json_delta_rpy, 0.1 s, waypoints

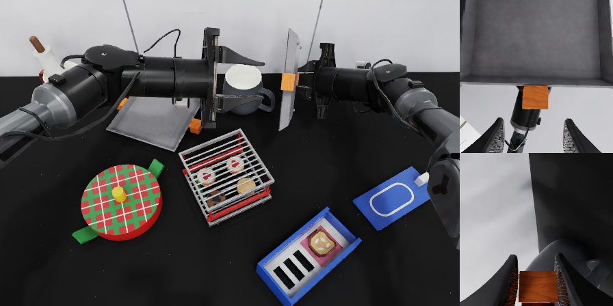R 566 -180 92, 67 49 -56, -67 6 -74, 26. L 414 -71 235, 20 -95 -23, 68 -4 74, 44. Camera 16 -37 628, 56 0 -83, 1 -100 0

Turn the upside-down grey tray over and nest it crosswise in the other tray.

{"right": {"position": {"x": -2.9, "y": 2.6, "z": 0.1}, "rotation": {"roll": 0.6, "pitch": 0.3, "yaw": 0.5}, "grip": 0.00}, "left": {"position": {"x": 0.9, "y": 0.3, "z": -0.6}, "rotation": {"roll": -0.1, "pitch": -0.1, "yaw": -0.6}}}
